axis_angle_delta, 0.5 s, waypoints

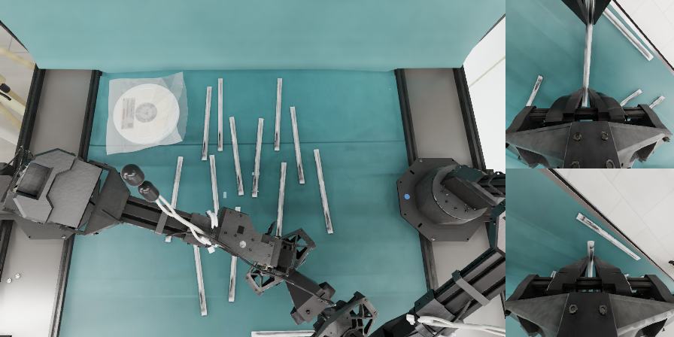R -258 -166 56, 15 13 -98, -62 78 1, 7. L -153 -87 56, -10 -21 -97, -64 77 -10, 7. Camera -156 -16 796, 29 1 -96, 1 -100 -1

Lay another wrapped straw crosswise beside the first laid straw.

right position: -1.3 -1.7 -0.4; rotation: -0.01 -0.03 1.00 23.3; gripper: 0.5
left position: -5.7 2.0 -0.4; rotation: 0.01 -0.01 1.00 22.7; gripper: 0.5
